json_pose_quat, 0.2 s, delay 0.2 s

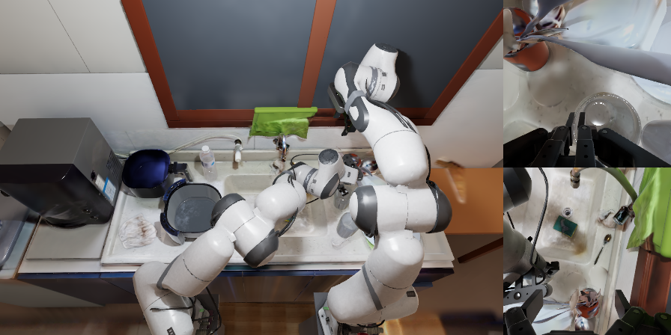R 628 -310 399, -3 16 -99, 99 17 0, 88. L 501 -363 116, 12 -38 -92, -94 -35 2, 8. Camera -124 42 1277, 54 0 -84, -1 -100 0
{"right": {"position": [0.628, -0.310, 0.399], "rotation": [0.063, -0.642, -0.763, -0.054], "gripper": 0.088}, "left": {"position": [0.501, -0.363, 0.116], "rotation": [0.123, 0.807, -0.555, 0.161], "gripper": 0.008}}

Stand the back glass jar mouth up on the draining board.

{"left": {"position": [0.501, -0.366, 0.101], "rotation": [0.112, 0.804, -0.563, 0.155], "gripper": 0.032}}
